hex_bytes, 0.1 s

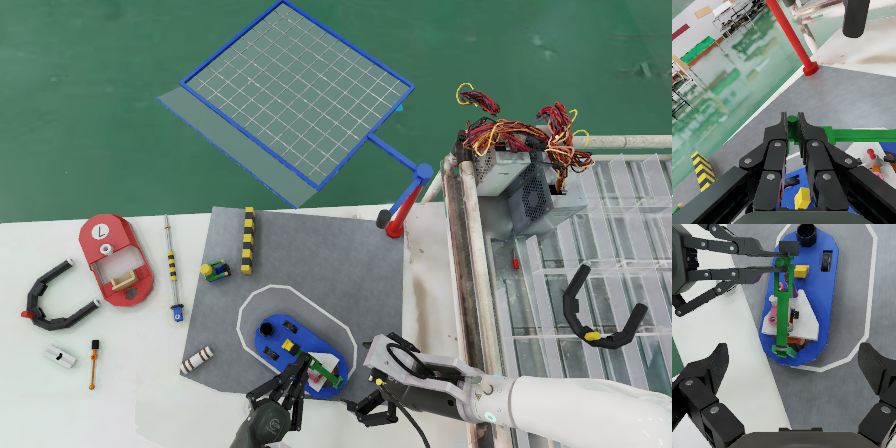R 57 769 1, -63 77 12, 42 19 89, 100. L -28 782 22, 49 14 86, 70 53 -49, 8. Camera 918, 4 94 34, 100 -4 0

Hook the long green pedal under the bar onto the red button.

8008008008008008000097DA8028027F47FE7A0FFF
